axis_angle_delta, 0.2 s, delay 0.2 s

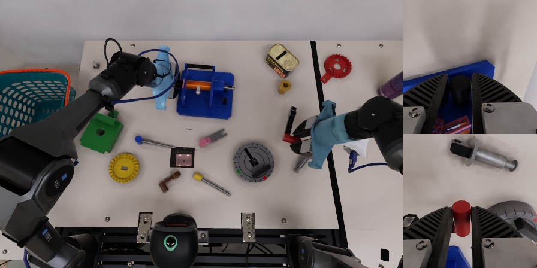R 277 -275 71, 11 23 -97, -95 32 -3, 20. L 460 60 47, 37 -24 -90, 91 -9 40, 24. Camera 109 -27 685, 29 1 -96, 1 -100 -1

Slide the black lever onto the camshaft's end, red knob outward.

right position: 4.1 4.7 -0.1; rotation: 0.04 0.15 0.99 5.9; gripper: 0.0
left position: 0.0 0.0 0.0; rotation: 0.39 0.92 0.04 0.1; gripper: 0.0
